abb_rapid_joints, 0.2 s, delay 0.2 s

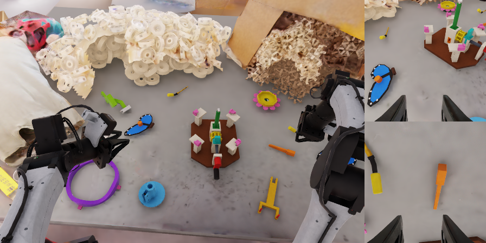R joints -16 125 112 -69 -8 90, 446 -331 101, 17 9 -98, -95 27 -13, 37. L joints 22 61 38 -22 53 38, 297 207 192, 70 -57 -42, -63 -77 0, 34. Camera -66 -12 752, 62 8 -78, 13 -99 0
T_ROB_R: MoveAbsJ [-15.8,125.2,112.3,-69.3,-7.7,90.5], vmax, fine, tool0;
T_ROB_R: g_MoveTo 36.5;
T_ROB_L: MoveAbsJ [22.4,60.7,38.4,-22.0,53.1,38.1], vmax, fine, tool0;
T_ROB_L: g_MoveTo 34.2;

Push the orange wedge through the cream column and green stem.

T_ROB_R: MoveAbsJ [-16.8,128.4,111.8,-72.6,-8.9,93.8], vmax, fine, tool0;
T_ROB_R: g_MoveTo 37.6;
T_ROB_L: g_MoveTo 34.5;
